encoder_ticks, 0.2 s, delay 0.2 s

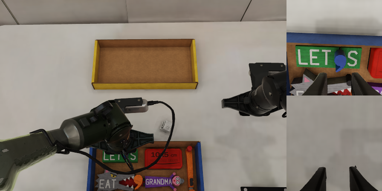R joints 11 82 -46 -7 48 15, 267 -270 129, 17 0 -99, -1 -100 0, 22. L joints -56 99 -58 0 54 -59, 171 59 103, 1 1 -100, 7 -100 -1, 25. Camera -9 -11 857, 40 2 -92, 0 -100 -2
2173,2986,1520,1967,2593,2222,22,1413,3174,1384,2048,2663,1382,25

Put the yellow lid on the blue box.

2173,2986,1520,1967,2593,2222,22,1415,3162,1371,2048,2680,1390,24
